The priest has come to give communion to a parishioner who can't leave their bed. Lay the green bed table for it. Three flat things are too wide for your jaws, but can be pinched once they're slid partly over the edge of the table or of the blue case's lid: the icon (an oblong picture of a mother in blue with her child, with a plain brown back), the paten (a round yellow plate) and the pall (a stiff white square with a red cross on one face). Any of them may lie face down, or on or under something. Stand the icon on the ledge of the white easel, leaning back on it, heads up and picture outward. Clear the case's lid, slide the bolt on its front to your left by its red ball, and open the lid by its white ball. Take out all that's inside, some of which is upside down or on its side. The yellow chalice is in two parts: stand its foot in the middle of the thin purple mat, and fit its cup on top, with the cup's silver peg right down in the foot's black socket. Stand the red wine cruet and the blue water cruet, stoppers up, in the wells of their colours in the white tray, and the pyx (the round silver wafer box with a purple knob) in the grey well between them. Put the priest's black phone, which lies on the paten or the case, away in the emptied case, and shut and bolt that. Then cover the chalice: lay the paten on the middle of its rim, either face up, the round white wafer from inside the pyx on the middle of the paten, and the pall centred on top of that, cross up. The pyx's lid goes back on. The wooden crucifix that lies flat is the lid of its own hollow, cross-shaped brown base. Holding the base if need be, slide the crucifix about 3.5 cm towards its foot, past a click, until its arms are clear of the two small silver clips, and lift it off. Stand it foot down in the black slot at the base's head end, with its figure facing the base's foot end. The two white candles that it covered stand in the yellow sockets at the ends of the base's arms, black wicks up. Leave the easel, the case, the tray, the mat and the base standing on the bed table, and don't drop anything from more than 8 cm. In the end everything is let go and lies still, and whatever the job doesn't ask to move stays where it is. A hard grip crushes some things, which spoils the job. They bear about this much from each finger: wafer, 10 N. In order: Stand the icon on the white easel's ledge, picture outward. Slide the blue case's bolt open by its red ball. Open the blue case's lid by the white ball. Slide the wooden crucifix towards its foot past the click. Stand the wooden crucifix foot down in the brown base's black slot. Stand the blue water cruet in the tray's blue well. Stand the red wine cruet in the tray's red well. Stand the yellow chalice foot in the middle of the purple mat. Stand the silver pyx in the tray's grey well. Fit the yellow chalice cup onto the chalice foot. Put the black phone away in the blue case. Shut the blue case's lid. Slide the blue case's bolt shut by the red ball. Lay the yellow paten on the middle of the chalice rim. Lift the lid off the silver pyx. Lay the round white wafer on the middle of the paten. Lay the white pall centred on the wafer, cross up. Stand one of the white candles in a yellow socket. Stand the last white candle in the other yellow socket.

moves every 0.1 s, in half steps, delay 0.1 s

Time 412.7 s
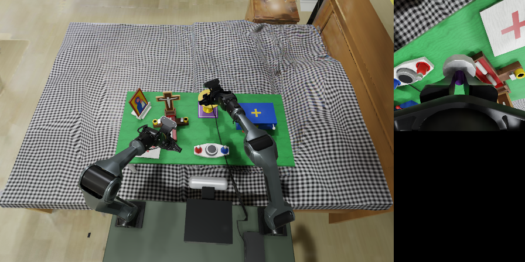C562 R522742431473571565407499463056 L476742362519593532415500552012

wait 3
R500488500
R500476498
R502466498
R500454498
R500456500
R502466500
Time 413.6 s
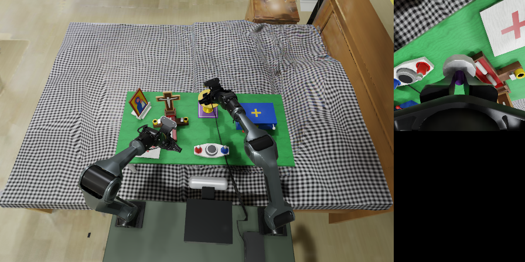C562 R522740431474571565407499463056 L476742362519593532415500552012

R502480500
R502486500
R502486500
R502486500
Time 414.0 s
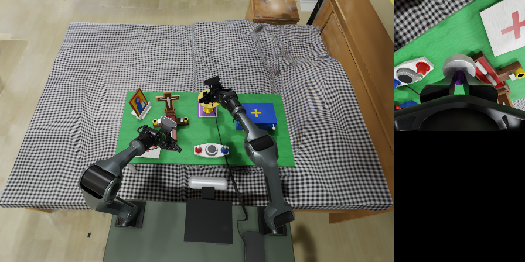C562 R522738431473571565407499463056 L476742362519593532415500552012

R502488500
R502490502
R500494502
hold
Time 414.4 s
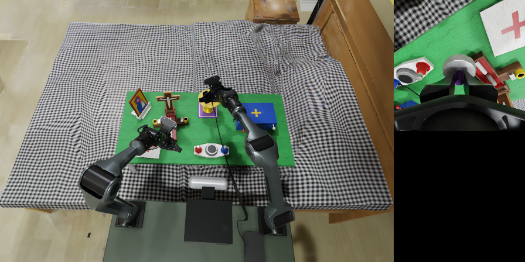C562 R522737431473571565407499463056 L476742362519593532415500552012

hold
hold
hold
R516490482498504500500
R533478467496508500500
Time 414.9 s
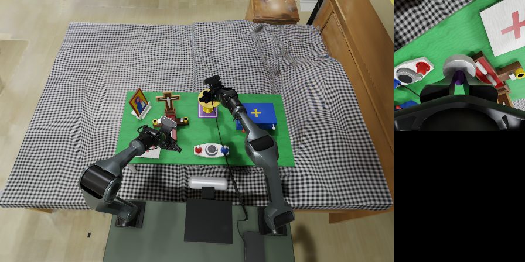C562 R522736431473571565407499463056 L476742362519593532415500552012

R552472453494514501500
R561472448496516500500
R565478447496516500500
R565486445496516498500 L514490501500502500500
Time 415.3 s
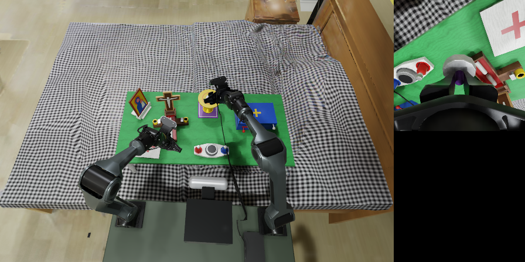C562 R530730423478573565405498469056 L476742362519593532415500552012

R565494443496516498500 L528482501500506500500
R565500443494516499500 L538474502500508502500
R546508461496510498500 L530480501500508502500
R546512461494510499500 L542478502500510502500
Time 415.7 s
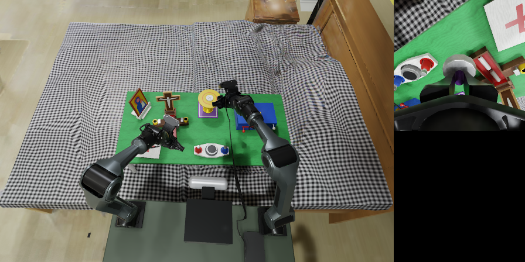C562 R540725413483574565403498478056 L479739363520593531416500554012

R552518455494512499500 L559476504500512500500
R563520444492514499500 L575470505500514500500
R546522461494510499500 L557478502502510500500
R548522461494510497500 L559482502502512502500
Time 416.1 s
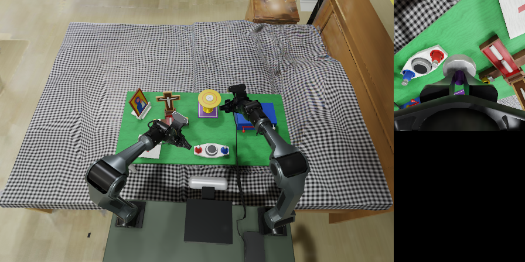C562 R548723405487575565401497484056 L489736364522593530420500560012

R552526455492512497500 L567486503502514502500
R563530444490514497500 L583482506502516502500
R548532459492512497500 L560484502502510500500
R548534457490510497500 L560492502502510500500
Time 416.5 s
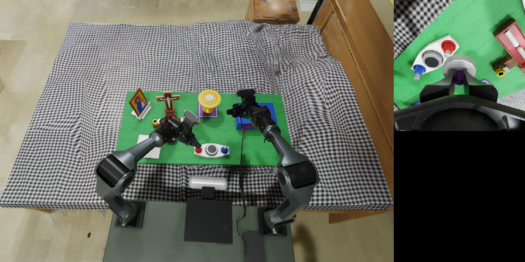C562 R557721398491576565400496491056 L500735365524593528424500565012

R554536453490512497500 L567498503502512500500
R563538444488514497500 L583502506502516500500
R546540457488510497500 L560496502504512500500
R548542457487510495500 L556508500504512500500
